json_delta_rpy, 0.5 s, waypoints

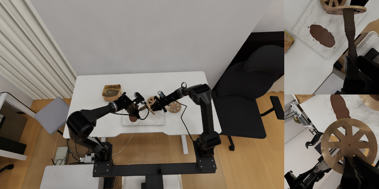R 277 -15 167, -27 84 -46, -48 -54 -69, 14. L 216 108 255, 15 -14 -98, -79 -62 -3, 19. Camera -189 45 1166, 51 1 -86, -3 -100 -3

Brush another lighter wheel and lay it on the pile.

{"right": {"position": {"x": 8.2, "y": -6.5, "z": -1.2}, "rotation": {"roll": -5.3, "pitch": -10.2, "yaw": -0.7}, "grip": 0.00}, "left": {"position": {"x": -8.8, "y": 35.5, "z": -5.0}, "rotation": {"roll": 1.1, "pitch": 1.1, "yaw": 2.4}, "grip": 0.00}}
